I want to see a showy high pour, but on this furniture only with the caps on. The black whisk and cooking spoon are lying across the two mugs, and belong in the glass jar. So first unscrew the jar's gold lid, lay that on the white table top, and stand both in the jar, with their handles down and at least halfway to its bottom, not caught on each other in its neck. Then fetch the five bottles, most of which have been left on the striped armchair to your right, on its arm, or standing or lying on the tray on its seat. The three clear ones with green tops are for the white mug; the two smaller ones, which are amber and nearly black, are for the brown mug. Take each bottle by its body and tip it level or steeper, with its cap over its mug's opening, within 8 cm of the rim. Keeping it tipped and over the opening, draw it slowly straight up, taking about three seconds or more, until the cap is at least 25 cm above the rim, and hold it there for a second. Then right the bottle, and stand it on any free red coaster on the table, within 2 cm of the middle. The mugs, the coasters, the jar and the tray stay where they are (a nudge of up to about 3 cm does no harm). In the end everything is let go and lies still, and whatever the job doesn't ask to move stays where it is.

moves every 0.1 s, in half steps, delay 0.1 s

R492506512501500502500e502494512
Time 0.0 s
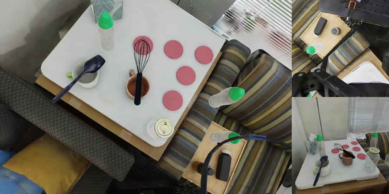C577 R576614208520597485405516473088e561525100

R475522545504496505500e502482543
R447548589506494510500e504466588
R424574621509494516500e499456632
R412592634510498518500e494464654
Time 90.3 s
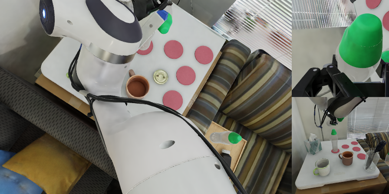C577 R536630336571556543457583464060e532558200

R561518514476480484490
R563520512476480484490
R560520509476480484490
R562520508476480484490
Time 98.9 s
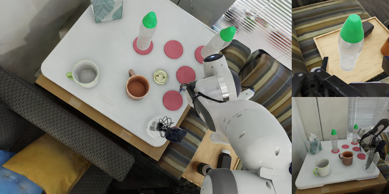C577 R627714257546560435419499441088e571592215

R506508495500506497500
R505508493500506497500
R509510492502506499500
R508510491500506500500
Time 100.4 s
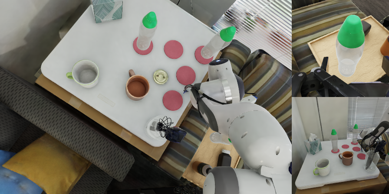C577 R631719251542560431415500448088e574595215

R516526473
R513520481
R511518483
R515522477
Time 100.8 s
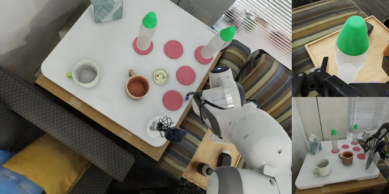C577 R633724246541560431415500448088e576596215

R513518484
R509512492
R506510492
R509514489
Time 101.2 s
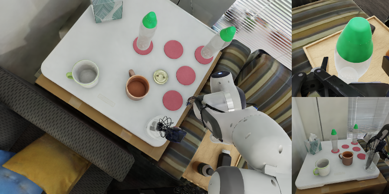C577 R635726243541560431415500448088e577596214

R509514489
R506508495
R505506496
R506508495
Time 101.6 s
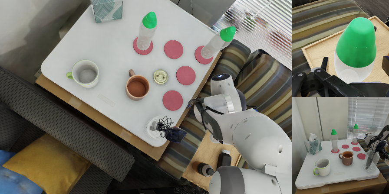C577 R637728241541560431415500448088e578597214

R506508495502500499460
R505508496502500499460
R502504499500498500460
R500502500500498500460
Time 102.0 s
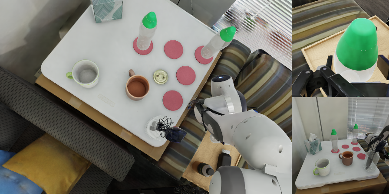C577 R637729240541560431414500448071e578597214

R501502502500498500460
R501504502501500502460
R500504500501500502460
R500504500501500502460
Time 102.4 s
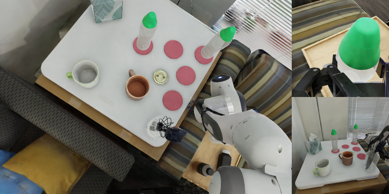C577 R637729240542560432415500448060e578597214

hold
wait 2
R500492500
R500480500
R497444503502500499490
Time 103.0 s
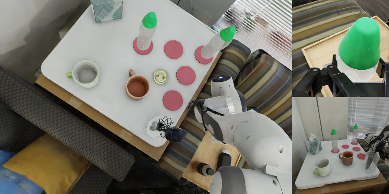C577 R637729240542560432415500448060e578595214

R493416504502502496490
R479394512506506492490
R472392516511508488490
R461396522514508486490
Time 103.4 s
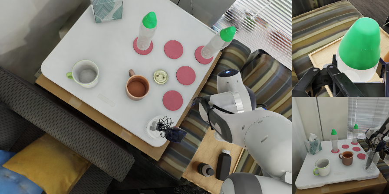C577 R635712243542562434413506450060e576581213

R456400522516510484490
R449406527519514482490
R446410530520514480490
R445418531520514480490
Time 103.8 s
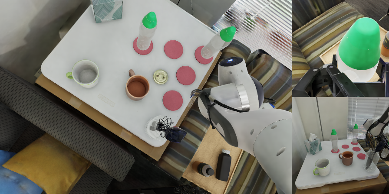C577 R626693249545565439411523460060e568565208

R444424529520514480490
R445432528520516480490
R447434527521514482490
R448442525520514483490
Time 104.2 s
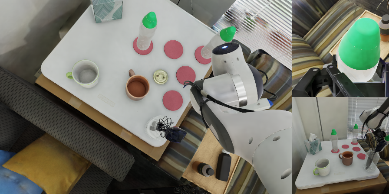C577 R615678257548568445413541474060e561555203

R448446523520514483490
R450454521518514485490
R450458521518512485490
R450460518517512486490
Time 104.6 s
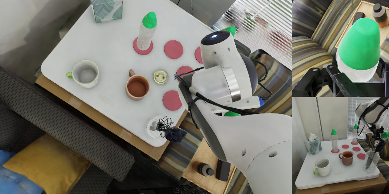C577 R605668263552570451417554490060e555549199

R450464518520512486490
R450468518520512486490
R447468518521512488490
R446472517521512488490
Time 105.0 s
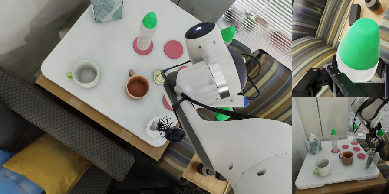C577 R594661268555572457422563506060e550546196

R443474516521512488490
R443478516521510488490
R443482516521510488490
R443484516524510488490
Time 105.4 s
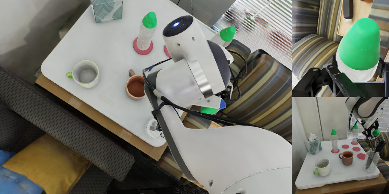C577 R582657272558573464429567523060e545544193

R443486516524510488490
R442490518524510491490
R442492518524508491490
R443494519522508492490
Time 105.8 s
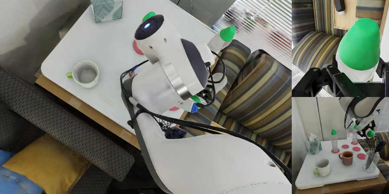C577 R569655276561575473436566540060e540543191

R442496518522508492490
R440498519523508493490
R443502522523506493490
R444504521522504495490
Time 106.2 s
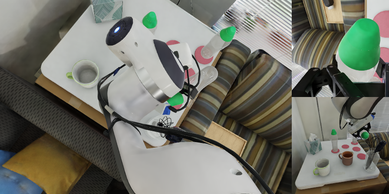C577 R557655280563576483442561554060e535543190

R444502524522504495490
R444502524522504495490
R444502524522504495490
R443506525520504496490
